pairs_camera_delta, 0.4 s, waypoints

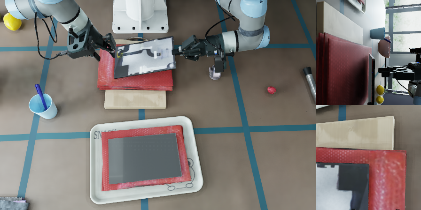R -196 -184 843, 30 38 88, -95 16 25, 60. L 66 -199 838, -97 13 19, -23 -40 -89, 5. Camera 799, 5 -41 -91

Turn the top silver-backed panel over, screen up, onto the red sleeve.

R: position x=-11 y=-7 z=-15 rotation rx=+0.2 ry=+4.0 rz=-1.8 grip=-1 | L: position x=+2 y=-2 z=-5 rotation rx=-0.2 ry=+0.1 rz=-0.1 grip=-4
